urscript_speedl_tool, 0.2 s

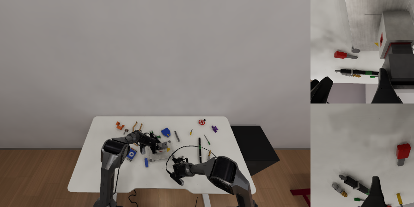R 173 937 304, 28 87 41, -77 -5 63, 50. L 16 917 426, 64 76 10, -15 0 99, 36. Camera 1019, -1 75 67, 100 2 0

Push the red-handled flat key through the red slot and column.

speedl(in_tool([0.062, 0.064, 0.029, -0.21, -0.12, -0.41]), a=5) # right
rq_move(125) # right
speedl(in_tool([0.000, 0.000, 0.000, 0.00, 0.00, 0.00]), a=5) # left
rq_move(183) # left
